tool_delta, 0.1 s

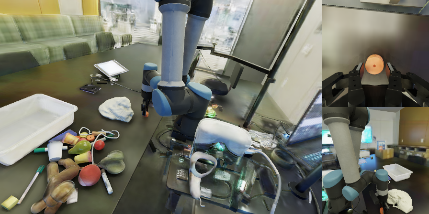R -16 556 825, 0 100 -1, -20 -1 -98, 42. Camera 592, 8 53 85, 99 -15 0

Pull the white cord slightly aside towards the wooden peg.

R500500484500500500500
